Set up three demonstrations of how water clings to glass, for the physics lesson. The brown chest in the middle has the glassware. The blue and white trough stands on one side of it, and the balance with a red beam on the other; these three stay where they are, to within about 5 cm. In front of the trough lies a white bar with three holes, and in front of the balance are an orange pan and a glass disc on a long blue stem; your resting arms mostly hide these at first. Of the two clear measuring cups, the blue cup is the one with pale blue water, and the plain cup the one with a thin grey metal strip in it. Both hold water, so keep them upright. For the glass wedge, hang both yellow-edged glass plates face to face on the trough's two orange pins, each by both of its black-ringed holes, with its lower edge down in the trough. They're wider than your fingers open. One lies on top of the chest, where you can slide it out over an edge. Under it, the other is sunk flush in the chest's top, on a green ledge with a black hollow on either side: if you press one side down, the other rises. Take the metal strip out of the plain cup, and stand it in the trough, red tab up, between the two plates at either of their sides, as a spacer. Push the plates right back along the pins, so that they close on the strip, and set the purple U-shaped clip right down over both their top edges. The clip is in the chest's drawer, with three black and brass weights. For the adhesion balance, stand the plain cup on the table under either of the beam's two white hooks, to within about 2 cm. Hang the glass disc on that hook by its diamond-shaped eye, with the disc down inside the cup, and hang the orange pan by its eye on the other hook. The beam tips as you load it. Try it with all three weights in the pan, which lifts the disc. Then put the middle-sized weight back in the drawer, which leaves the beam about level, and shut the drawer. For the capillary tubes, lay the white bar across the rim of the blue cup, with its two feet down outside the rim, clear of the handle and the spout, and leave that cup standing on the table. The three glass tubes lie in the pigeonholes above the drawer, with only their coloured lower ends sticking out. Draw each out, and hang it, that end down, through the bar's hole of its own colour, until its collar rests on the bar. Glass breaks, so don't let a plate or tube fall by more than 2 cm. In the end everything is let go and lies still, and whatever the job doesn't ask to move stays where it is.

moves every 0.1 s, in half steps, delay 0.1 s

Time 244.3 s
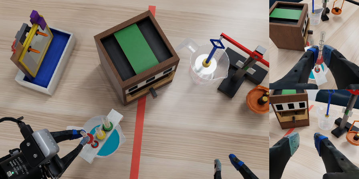C574 R543663261473521594596499528022e561619170 L481655270576537553557500418006e414622198

L500520500
L502518500e495500509
L502530500e497504510
L500538500
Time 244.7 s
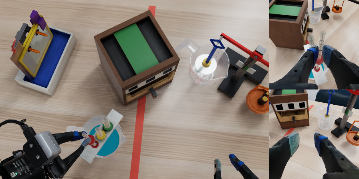C574 R543663261473521594596499528022e561619170 L481659270577537553556500417006e415624198

L498546500
L500544500
L502534500
L502528500
